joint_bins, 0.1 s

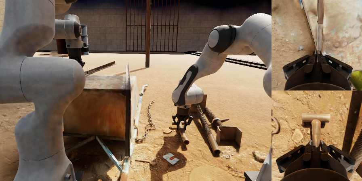R joints 8 61 5 -94 -9 154 -24, 625 -210 49, -1 0 -100, -5 -100 0, 30. L joints 9 25 0 -96 1 121 -15, 658 456 403, -1 1 -100, -37 -93 -1, 4. Camera -429 100 640, 95 -1 -30, -1 -100 0

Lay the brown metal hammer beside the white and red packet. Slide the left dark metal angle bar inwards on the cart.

128 128 128 128 128 128 128 0 128 128 128 128 128 128 128 2
